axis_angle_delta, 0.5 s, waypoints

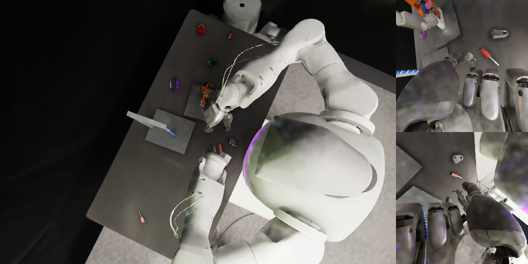R 313 -27 165, -34 14 -93, -89 -38 26, 48, tips -58 -57 202, -55 -115 202, -29 -70 100, -9 -76 95, 8 -85 85. L 295 63 100, 7 -78 -63, -40 55 -73, 8, tips -41 89 189, -40 103 189, -23 78 97, -4 79 90, 17 85 83. Camera 347 107 1089, 4 -9 -100, -90 -44 0

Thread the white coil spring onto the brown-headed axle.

right position: -0.1 2.9 -1.1; rotation: 0.51 0.52 -0.68 2.0; gripper: 5.1; thumb: 0.0 0.0 0.0; index: 0.0 0.1 0.0
left position: 0.0 0.0 0.0; rotation: -0.08 -0.43 -0.90 0.1; gripper: 0.0; thumb: 0.0 0.0 0.0; index: 0.0 0.0 0.0; middle: 0.0 0.0 0.0
